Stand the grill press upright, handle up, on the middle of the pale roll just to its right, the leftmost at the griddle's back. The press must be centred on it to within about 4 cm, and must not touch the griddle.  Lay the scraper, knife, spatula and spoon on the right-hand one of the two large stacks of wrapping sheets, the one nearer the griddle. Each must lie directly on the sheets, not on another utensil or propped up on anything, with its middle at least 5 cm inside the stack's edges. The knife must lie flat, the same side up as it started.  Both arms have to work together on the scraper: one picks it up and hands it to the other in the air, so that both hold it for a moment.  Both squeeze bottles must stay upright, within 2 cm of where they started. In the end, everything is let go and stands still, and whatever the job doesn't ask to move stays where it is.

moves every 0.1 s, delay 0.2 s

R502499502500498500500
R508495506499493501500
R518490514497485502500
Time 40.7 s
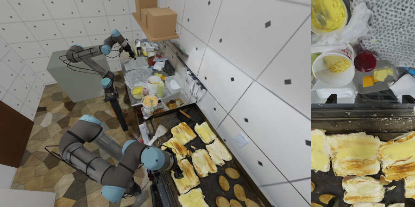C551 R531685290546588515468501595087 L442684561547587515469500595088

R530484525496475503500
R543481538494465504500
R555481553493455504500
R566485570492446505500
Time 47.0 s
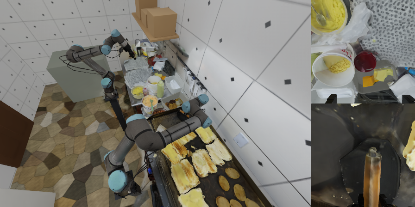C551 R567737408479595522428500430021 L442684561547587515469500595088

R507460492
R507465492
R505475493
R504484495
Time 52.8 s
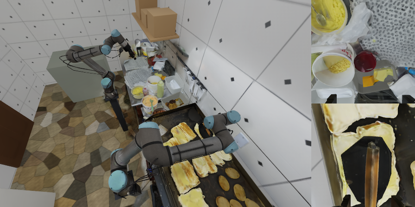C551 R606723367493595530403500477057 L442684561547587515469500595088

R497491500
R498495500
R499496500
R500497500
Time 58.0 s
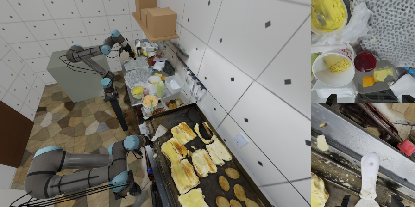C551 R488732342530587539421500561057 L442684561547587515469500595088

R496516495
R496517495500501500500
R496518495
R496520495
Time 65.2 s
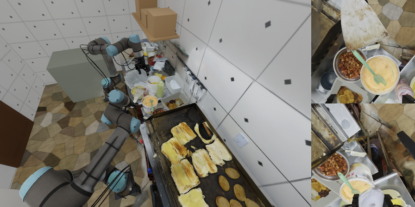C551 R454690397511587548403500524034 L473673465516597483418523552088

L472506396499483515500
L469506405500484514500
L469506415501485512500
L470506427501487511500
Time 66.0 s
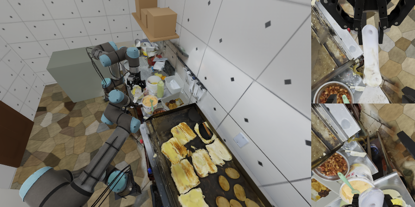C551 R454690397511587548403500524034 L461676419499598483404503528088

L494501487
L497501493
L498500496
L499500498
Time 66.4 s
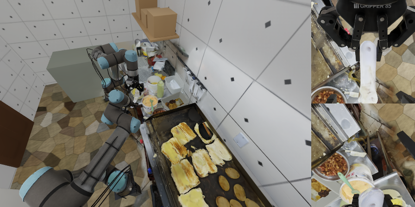C551 R454690397511587548403500524034 L458676413496599483403500524088

hold
hold
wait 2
L500506498500500500471
L499511496500500500471
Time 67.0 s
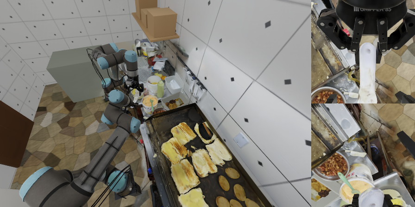C551 R454690397511587548403500524034 L457676412496599483403500523088

L498516494500500500471
L498520492
L497521491500499500481
L497520490
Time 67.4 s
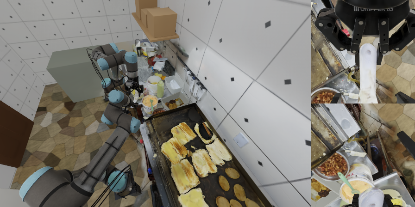C551 R454690397511587548403500524034 L457679411496599483403500523069

L497521491
L497521491
L498522493
L498522495
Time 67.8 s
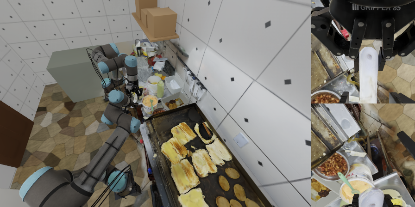C551 R454690397511587548403500524034 L456684409496599483403500523058

L499519498
L499516499
L500512500500499500460
L500509501500499500460
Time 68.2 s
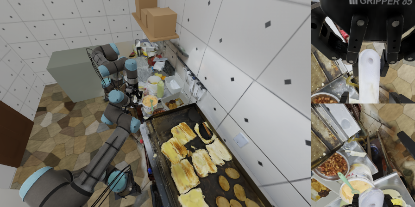C551 R454690397511587548403500524034 L456689407496599483403500522058

L500506501500499500460
L500503501
L500501501499500499460
L500500502499500499464
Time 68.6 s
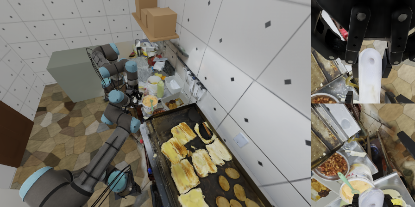C551 R454690397511587548403500524034 L456691407496599484402499522042

L500500502500500499464
L500500502500500500464
hold
hold
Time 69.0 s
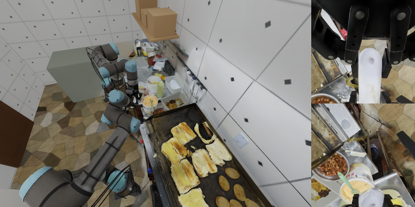C551 R454690397511587548403500524034 L456692407496598483402500522037

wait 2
R500500500500500500531
R500500500500500500531
R500500500500500500531
R500500500500500500531
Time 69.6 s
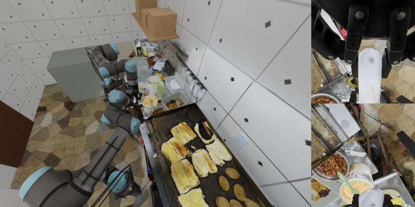C551 R453690397511587548403500524034 L456692407496598483402500522037

R500493493500500499530 L502494507
R499487485500500500515 L503489513
R498476473 L505478523
R498467462 L507469531
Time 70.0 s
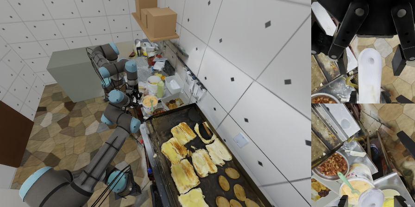C551 R453690397511587548403500523064 L456692408496598483402500522037

R497461455 L509463538
R496457450 L509459542
R496460453 L509462539
R496464458 L508465535
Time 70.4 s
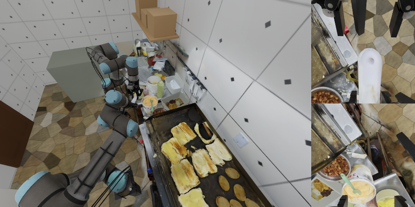C551 R453682389511587548403500524065 L457686414496599483402500522037

R497474470 L505475525
R498484480 L503483516
R499491489 L502490509
R500496494 L501494504
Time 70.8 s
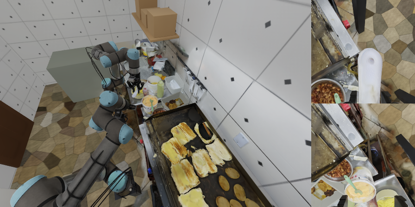C551 R452674379511587548403500524065 L459678423496599483402500522037

R500498497 L501496502
L500497501
L500498500
hold
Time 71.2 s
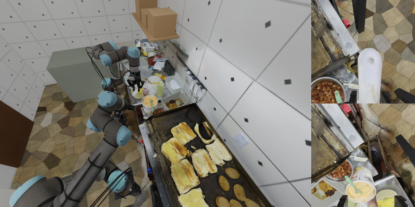C551 R452672377511587548403500524065 L460676424496599483402500522037

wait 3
L501502505
L503506520500497500490
L506513542500494500490
L507523569500489500490
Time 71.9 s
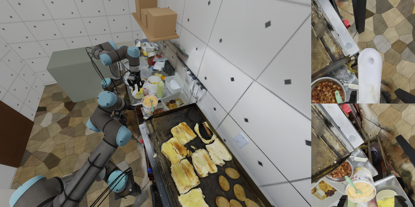C551 R452672377511587548403500524065 L460676425496598483402500522037

L506534595500485500490
L501545618500482500490
L498538597500485500490
L490547608500483500490
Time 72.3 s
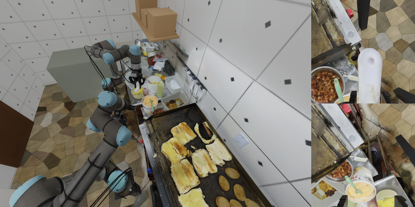C551 R452672377511587548403499524065 L462680439497598483401500514037

L480556615500482500490
L482547593500485500490
L472557602500483500490
L463564605500482500490
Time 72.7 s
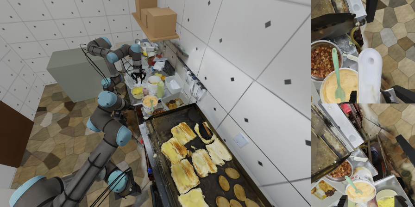C551 R452672377511587548403500524065 L460691465500598482400500500037

L468553583501485500490
L460560586501484500490
L455563582501484500490
L452565579500484500490
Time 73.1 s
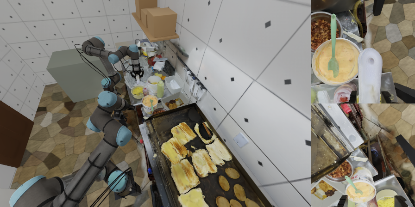C551 R452672377511587548403500524065 L453704489503598482401500486037

L454561569500486500490
L463549552500489500490
L474534534500493500490
L484521519500496501490
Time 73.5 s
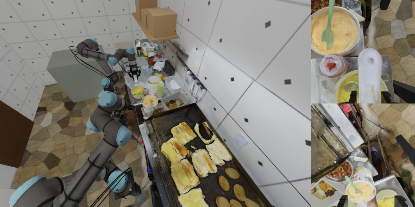C551 R452672377511587548403500524065 L443718508505598483404500473037

L491512510
L496507505
L498504502
L499503501
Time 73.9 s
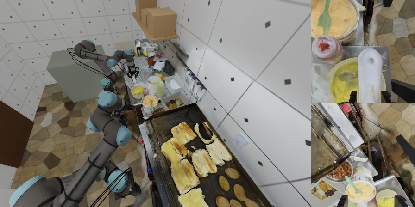C551 R452672377511587548403500524065 L438724514506598483405500469037

L499502501
hold
hold
hold
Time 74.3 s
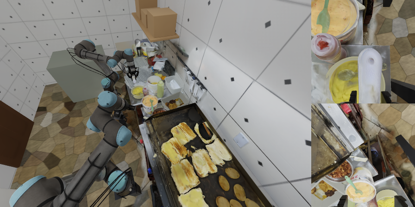C551 R452672377511587548403500524065 L438725515505598483405500469037

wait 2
L502502503
L506508513
L511518529501500500490
L514530549
L515543570
L511555590502500500490
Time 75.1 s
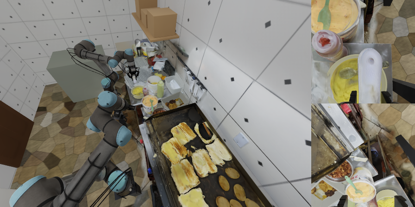C551 R452672377511587548403500524065 L439727518505599484405500469037

L502565607
L498553587
L487557595
L474561600
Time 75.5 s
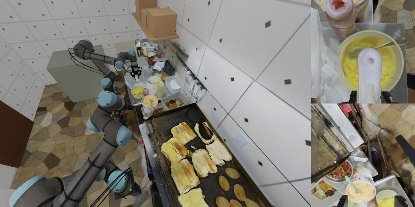C551 R452672377511587548403500524065 L442739537505599485405500469037

L460568607
L464555585
L454556583499500500490
L447554576
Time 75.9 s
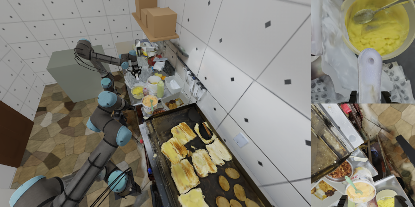C551 R452672377511587548403500524065 L438753561505599485405500469037

L443553571498500500490
L444547561
L454537545
L468524529
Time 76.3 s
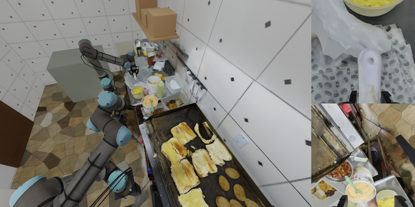C551 R452672377511587548403500524065 L426766580505599485405500469037

L481514516
L490508508
L495504504
L498502502
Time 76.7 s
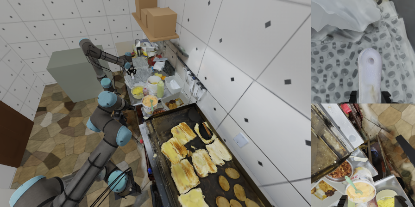C551 R452672377511587548403500524065 L418773589505599484405500469037

hold
hold
hold
hold
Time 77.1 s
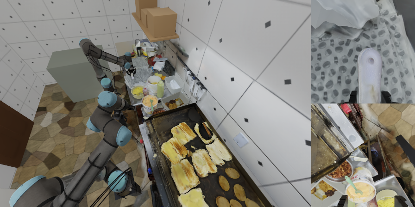C551 R452672377511587548403500524065 L417774589505599484405500469037

hold
L500505500
L500510500
L500516500
L500519499
L500521499
L500522499
L500519500
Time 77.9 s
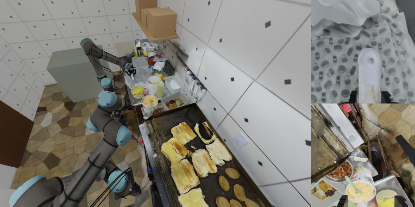C551 R452672377511587548403500524065 L417777589505599484405500469037

L500517500
L500512500500500500522
L500509500500500500522
L500506499500500500522
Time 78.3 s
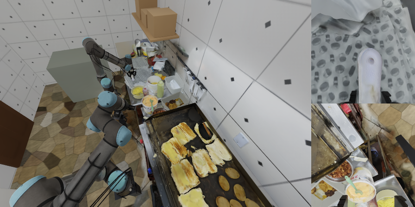C551 R452672377511587548403500524065 L417782589505599484405500469037

L500504499500500500522
L500502499500500500521
hold
L502486495
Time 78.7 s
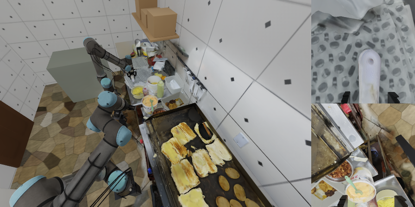C551 R452672377511587548403500524065 L417783589505599484405500469056

L504471491501501500500
L511458477503503501486
L518448466505505501486
L525445452508507501486
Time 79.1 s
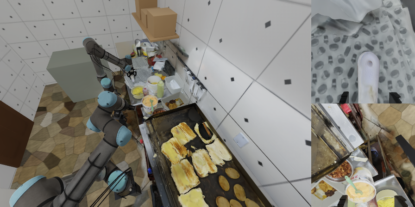C551 R452672377511587548403500524065 L417781588505599484405500469058

L530445441509508501490
L533445435510509502495
L525459448508507501500
L525460446508507502500
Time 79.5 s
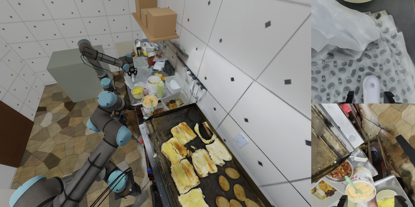C551 R452672377511587548403500524065 L423768578503599489403500474044

L527458445509507501500
L530454439509508502500
L532451436510509502500
L532450434510509502500
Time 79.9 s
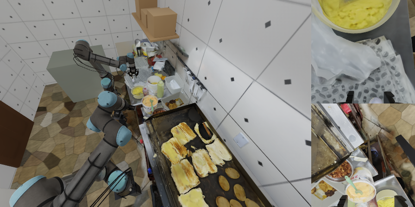C551 R452672377511587548403500524065 L429759564501600496402500480044

L527457444509508501500
L522465454507506501500
L515476469505504500500
L509485482503503500500
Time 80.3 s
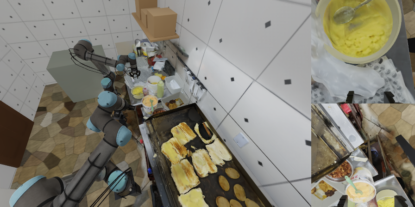C551 R452672377511587548403500524065 L436748549499600503401500487044

L505491490
L503494496
L502496498
L501497499
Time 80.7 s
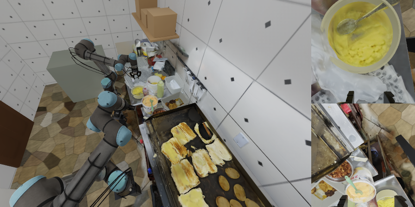C551 R452672377511587548403500524065 L439744543499600507401500490044

L501498500
hold
hold
hold
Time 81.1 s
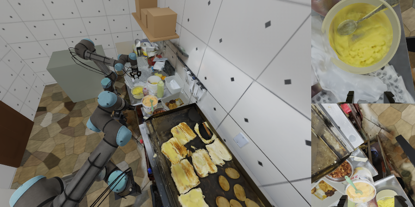C551 R452672377511587548403500524065 L439743543499600507400500490044

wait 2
L508498494
L530493475
L562487444
L593485404
L582488413
L595491378
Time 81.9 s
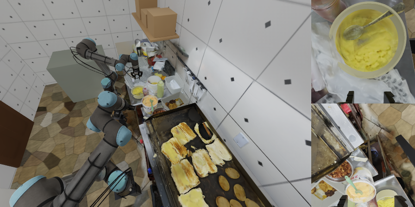C551 R452672377511587548403500524065 L446741538499600507400500490044

L569496404
L577502369
L556504397
L560510363
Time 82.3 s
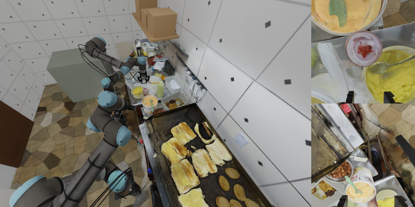C551 R452672377511587548403500524065 L467738513499600507400500490044

L543510393
L541516370
L527514401
L523518392
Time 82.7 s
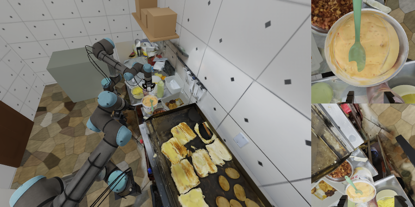C551 R452672377511587548403500524065 L481739485499600507400500490044

L516517408
L510513431
L505510454
L502506474
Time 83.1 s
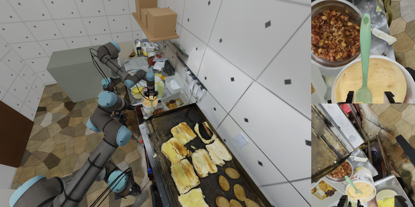C551 R452672377511587548403500524065 L487743460499600507400500490044

L501504487
L500502493
L500502496
L500501498
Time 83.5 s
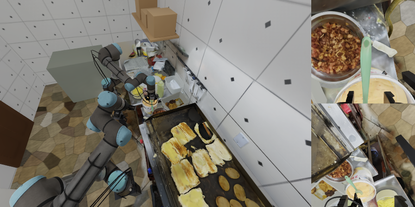C551 R452672377511587548403500524065 L488744452499600507400500490044

hold
hold
hold
hold
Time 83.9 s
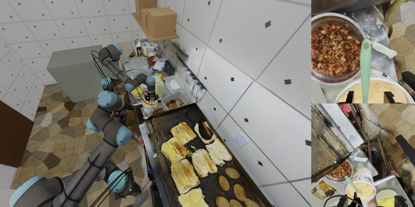C551 R452672377511587548403500524065 L488745451499600507400500490044

L500506499
L501511498
L501513498
L500517496
L500519494
L500517495
L501519494
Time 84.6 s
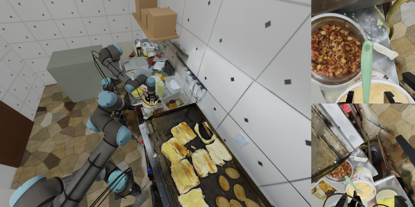C551 R452672377511587548403500524065 L489747450499600507400500490044

L501520493
L501517494
L501519493
L501520493
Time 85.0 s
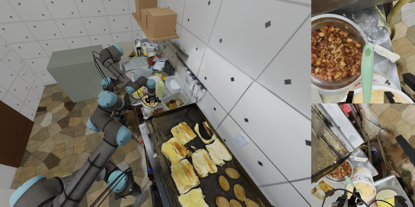C551 R452672377511587548403500524065 L489752449499600507400500490044

L501517494
L501519494
L500520494
L500518496
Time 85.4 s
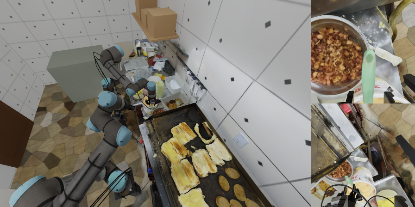C551 R452672377511587548403500524065 L490756447499600507400500490044

L500520497
L499521499
L499518500
L499516500
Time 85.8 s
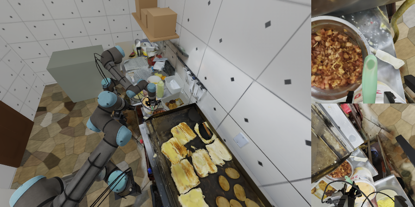C551 R452672377511587548403500524065 L490760446499600507400500490044

L499514500
L499511500500499500460
L499509500500499500460
L499507501500499500460
